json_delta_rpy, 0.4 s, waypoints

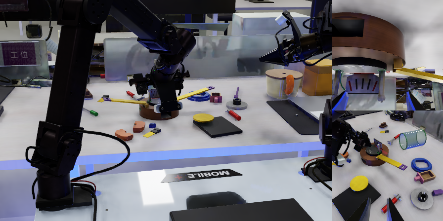R 279 -242 188, 54 76 -36, 81 -58 -1, 18. L 384 41 79, 70 11 -71, -17 99 -2, 62. Camera -726 238 437, 92 -19 -35, -20 -98 1

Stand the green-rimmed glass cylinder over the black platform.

{"right": {"position": {"x": 0.0, "y": 0.0, "z": -0.1}, "rotation": {"roll": -0.1, "pitch": -0.1, "yaw": 0.0}, "grip": 0.22}, "left": {"position": {"x": 8.7, "y": -11.9, "z": 86.5}, "rotation": {"roll": -22.8, "pitch": 1.6, "yaw": 18.3}, "grip": 1.00}}
